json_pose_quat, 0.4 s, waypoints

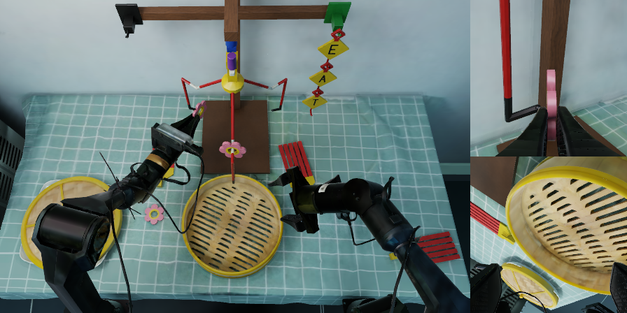R 239 -103 186, 21 58 -79, -84 -31 -45, 77. L 452 104 185, 85 -53 -4, -53 -85 6, 6. Camera 0 -10 949, 41 1 -91, 0 -100 -1
{"right": {"position": [0.239, -0.103, 0.186], "rotation": [0.321, -0.806, 0.493, 0.064], "gripper": 0.077}, "left": {"position": [0.452, 0.104, 0.185], "rotation": [0.210, 0.698, -0.177, 0.661], "gripper": 0.006}}

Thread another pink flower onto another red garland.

{"right": {"position": [0.239, -0.103, 0.185], "rotation": [0.321, -0.805, 0.494, 0.064], "gripper": 0.078}, "left": {"position": [0.455, 0.109, 0.181], "rotation": [0.200, 0.719, -0.171, 0.643], "gripper": 0.000}}
